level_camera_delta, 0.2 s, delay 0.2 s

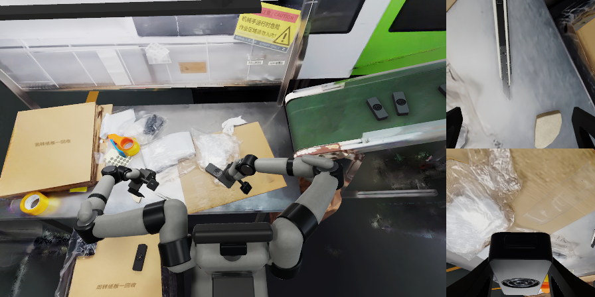R -6 1086 493, -32 90 30, -59 6 -80, 43. L -377 1161 471, 24 97 -11, -47 2 -88, 89. Camera 1290, -1 86 51, 100 1 0

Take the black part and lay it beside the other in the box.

R466513486498490501457 L544475505496496491501
